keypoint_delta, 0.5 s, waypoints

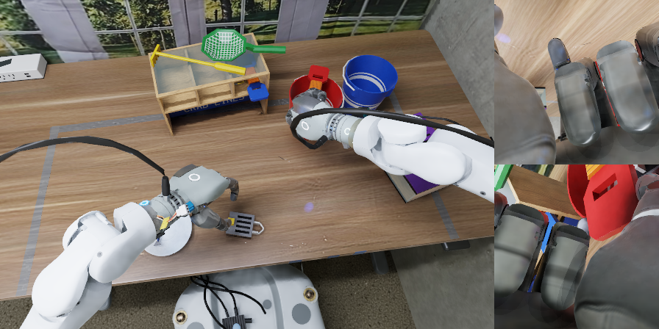R 152 617 477, 24 41 88, 96 0 -26, 48, tips -62 -133 235, -58 -194 236, -23 -143 136, -2 -144 133, 17 -150 125. L -44 640 227, 17 98 -3, 16 0 99, 40, tips -81 138 220, -81 190 222, -45 148 126, -24 151 123, -4 157 116. Camera 772, 0 89 47, 100 1 0

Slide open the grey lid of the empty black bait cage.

R501498500475498507522500494t495511500i496489500 L500500500499500496500500505i500500500
